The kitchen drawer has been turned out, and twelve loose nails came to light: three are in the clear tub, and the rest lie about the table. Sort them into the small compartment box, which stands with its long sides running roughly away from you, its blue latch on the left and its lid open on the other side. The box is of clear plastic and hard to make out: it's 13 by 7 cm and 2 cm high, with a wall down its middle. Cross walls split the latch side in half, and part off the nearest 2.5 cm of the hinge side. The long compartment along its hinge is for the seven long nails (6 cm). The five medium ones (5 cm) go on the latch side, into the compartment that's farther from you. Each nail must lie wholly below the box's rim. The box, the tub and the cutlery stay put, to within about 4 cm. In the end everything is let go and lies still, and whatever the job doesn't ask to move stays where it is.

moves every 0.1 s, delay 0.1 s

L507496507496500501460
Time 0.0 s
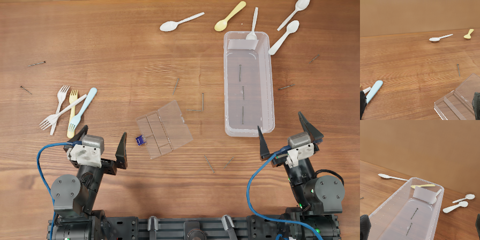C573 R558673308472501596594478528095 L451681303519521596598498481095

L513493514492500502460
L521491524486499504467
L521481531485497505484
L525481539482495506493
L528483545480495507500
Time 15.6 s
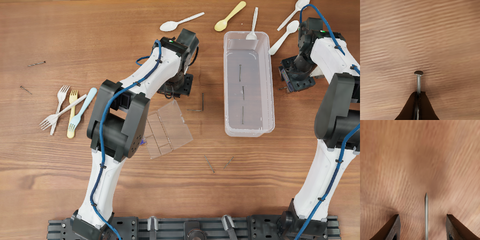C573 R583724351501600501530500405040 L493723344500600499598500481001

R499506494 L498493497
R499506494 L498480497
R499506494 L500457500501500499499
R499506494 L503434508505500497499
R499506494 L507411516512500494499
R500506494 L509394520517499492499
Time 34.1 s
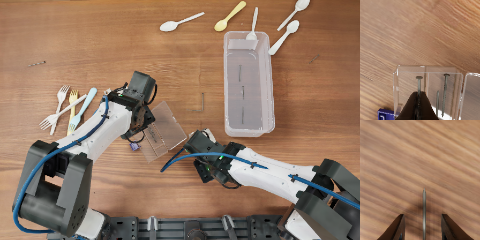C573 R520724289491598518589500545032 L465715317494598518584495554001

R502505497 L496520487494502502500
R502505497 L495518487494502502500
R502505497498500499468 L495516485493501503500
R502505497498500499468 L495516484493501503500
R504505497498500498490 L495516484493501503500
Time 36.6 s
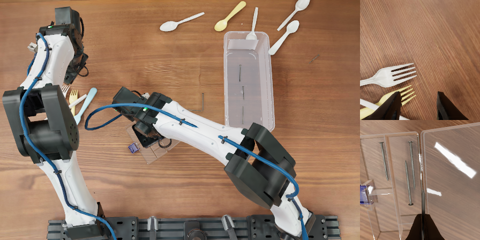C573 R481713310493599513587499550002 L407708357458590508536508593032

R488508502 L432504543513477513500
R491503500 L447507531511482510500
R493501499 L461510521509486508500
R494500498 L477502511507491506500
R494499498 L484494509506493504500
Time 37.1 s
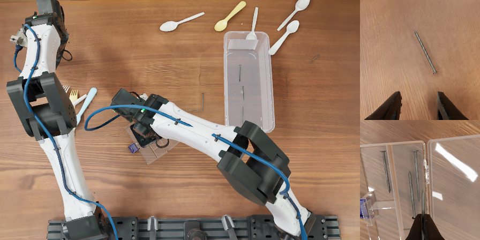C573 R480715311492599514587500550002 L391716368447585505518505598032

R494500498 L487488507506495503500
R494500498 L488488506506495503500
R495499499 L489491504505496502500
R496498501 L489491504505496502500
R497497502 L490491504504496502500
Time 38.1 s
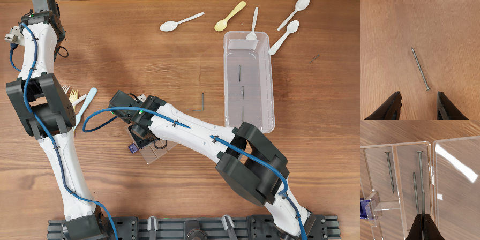C573 R478715311492599515587500550002 L388713370444583507513500599032

hold
hold
hold
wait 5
R497504498500498500499 L493501501500501499500
R495508496500495500499 L486502502500502499500
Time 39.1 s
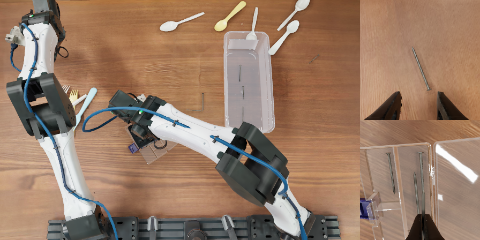C573 R478715311491598515587500550002 L388713370444583507513500599032

R496511496500494500499 L482506501
R499514496499494499499 L482510500499504499500
R503515496499495498499 L487513502499504499500
R506517494498497497499 L493514501499505498500
R508514493497497497499 L497518500498504498500
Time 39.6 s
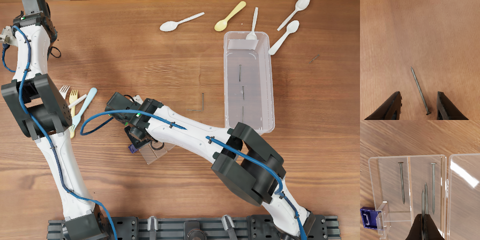C573 R474717311488598517585501553002 L381714371443582509513498599032

R510513493497498496499 L499519497497503498500
R510512493497498496499 L500523494496502497500
R509511493497498497499 L501524493496502497500
R509510493497498497514 L501522493496502497500
R509510493497498497509 L501521493496502498500
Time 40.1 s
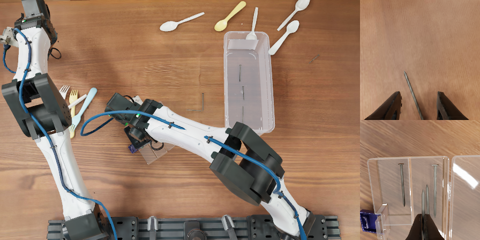C573 R475719311489598516585501553005 L380717372443582511514497599032

R507498494498498497500 L501520493496502498500
R505486496 L502519493496502498500
R504466497499494499500 L502519493496502497500
R499446500501490500500 L501518493496502498500
R498433503503481503500 L502516493497502498500
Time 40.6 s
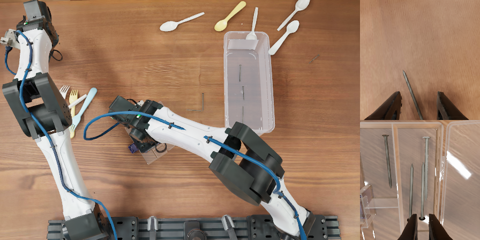C573 R481718307499600510582495557010 L380720372443582511515497599032

R499427504504473505500 L501515493497502498500
R512436499503467504522 L502513492496502497500
R521448496503464503522 L501509494497502498500
R536465489501459500511 L501509494497501498500
R550481484499455497500 L501508495498501498500
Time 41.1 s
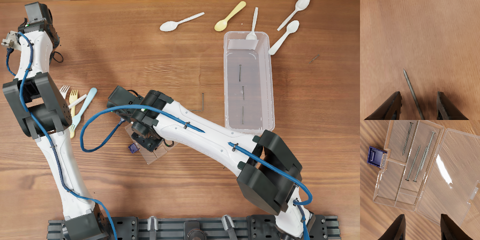C573 R488699304495599511549493587031 L380722371444582510515499599032

R555495482498452496500 L501505497
R554501482498450496500 L501503498
R550505483499449498500 L502503498
R548507483498448499500 L502504498
R548509482498448500500 L502503498
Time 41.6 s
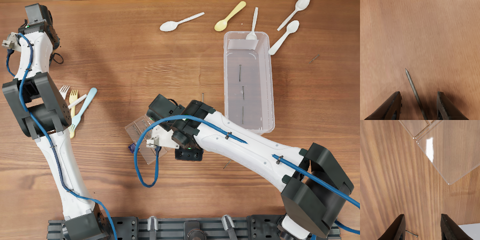C573 R509703297500600504497496600032 L380722371444582510516499599032

R548511482497448500500 L501503498
R547514482497448500500 L502503498
R544516483496448501500 L502503498
R534516486497457501500 L502503498
R525514489497467502500 L502503498
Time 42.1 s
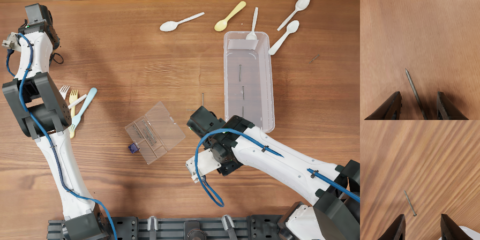C573 R530713290503600499438503578032 L380722371444582510516499599032

R511507494498479503500 L501503498
R504500497499488503500 L501504498
R499496500500494504500 L502503498
R499496500500498504500 L502503498
R499496500500500504500 L502503498
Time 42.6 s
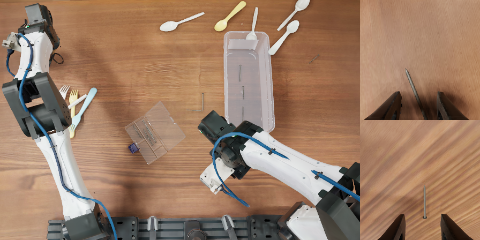C573 R532715289504600498427504568032 L380722371444582510516499599032

R499495499500501504500 L502503498
R498496499500501503500 L501503498
R499498499 L501503498
L502503498
L502503498
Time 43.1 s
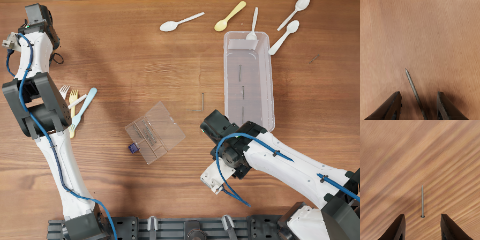C573 R532714289500600498427502568032 L380722371444582510516499599032

L501503498
L501503498
R502505501 L502504498499500498468
R504511501 L502504498499500498468
R505514501 L502503499500500498491
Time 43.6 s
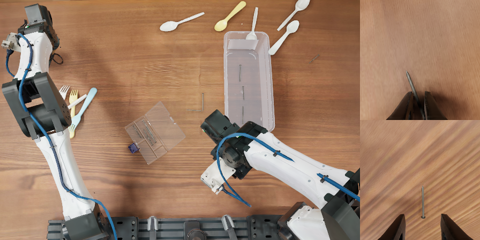C573 R532715289499600498428501569032 L380722370443582509516500599002

R505515500 L504504500
R504515500 L503504499
R503516499 L503504499
R503514498 L503491499
R502513498 L503478499499501498499
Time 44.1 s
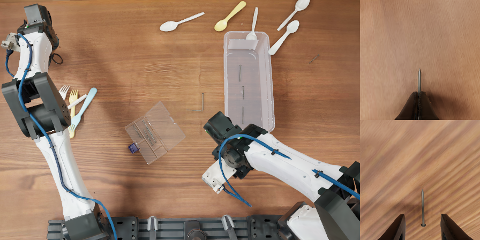C573 R533719290499600499428500569032 L380722370443582509516500599002

R502512498 L508460498500503498499
R502512498 L512442500503505499499
R502511498 L526433494506509500499
R502511498 L538428487507512502499
R502510498 L554437480507516503499
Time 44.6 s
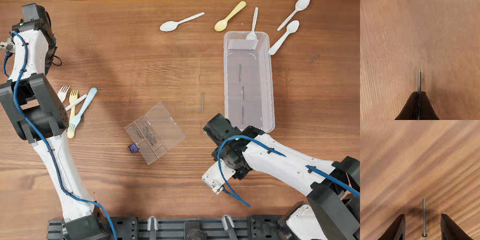C573 R533722290499600499428500569032 L387714361452587505521506598002

R502509498 L566451477506518502499
R502509498 L571468471504519502499
R502509498 L569477469504519502499
R502507498 L567480468504518502499
R502505498 L567480469505518502499
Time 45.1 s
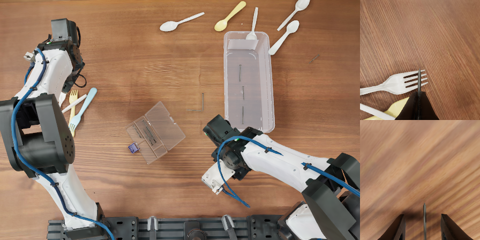C573 R533724290499600499428500569032 L415708345457589517544504589002

R502505499 L567481470507517502499
R502505499 L566482470508517502499
R502505499 L566484470508516502499
R502505499 L565485470509515502499
R502504499 L565487471510513502499
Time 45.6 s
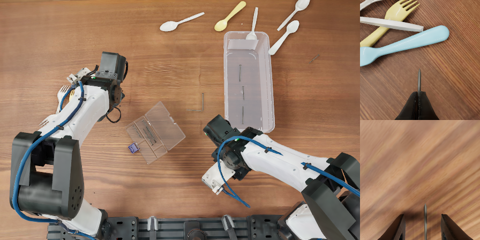C573 R533724290499600499427500569032 L444708327465590527568505573002

R502505499 L564489471511512502499
R501504499 L557492475511510503499
R502504499 L551495478511507502499
R502505499 L534499488511503502499
R501504499 L522502497511500501499
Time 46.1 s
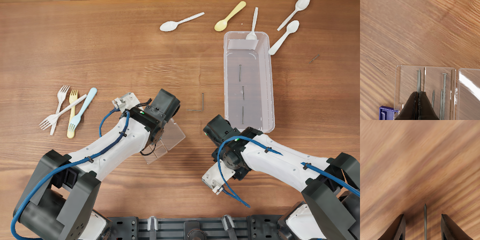C573 R533724290499600499427500569032 L469712312471589535582504558002

R502505499 L509503504510499501499
R502505499 L504504506508499502499
R502504499 L501498507507499503499
R502504499 L502494509507499503499
R502504499 L502490510508499502499
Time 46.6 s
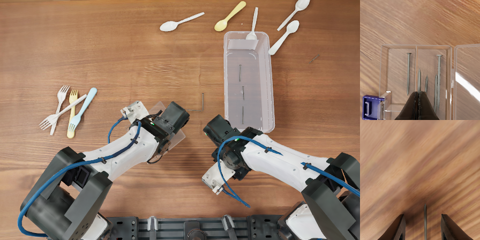C573 R533724290499600499427500569032 L470717311471588537581502558002

R502504499 L503490510508500502499
R501504499 L503490509508500502499
R502504499 L503489509507500502499
R502505499 L502490508506499502499
R502504499 L501491507505499501499
